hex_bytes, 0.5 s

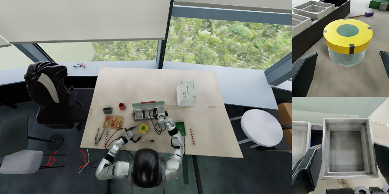R 105 956 320, 2 73 68, 99 -12 10, 65. L -68 1002 179, 80 25 55, 57 -1 -82, 81. Camera 1050, -1 90 43, 100 1 0

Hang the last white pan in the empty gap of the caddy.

7EA7E68367FC7F77FB556800800800800800800014
